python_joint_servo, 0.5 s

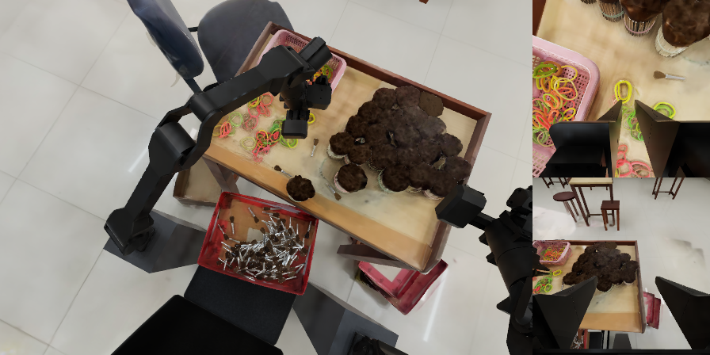R joints 1 69 74 -45 1 0, 349 -307 439, 76 -1 -65, 0 -100 1, 86. L joints -23 139 123 -58 11 47, 479 68 204, 17 -28 -95, -94 -32 -8, 17. Camera 106 10 921, 22 9 -97, 44 -90 1
right.servo_j([0.011, 1.212, 1.296, -0.789, 0.017, 0.005])
right.gripper.move(0.086)
left.servo_j([-0.409, 2.418, 2.142, -1.014, 0.185, 0.825])
left.gripper.move(0.017)

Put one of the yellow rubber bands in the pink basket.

left.servo_j([-0.417, 2.420, 2.135, -1.028, 0.184, 0.866])
left.gripper.move(0.018)
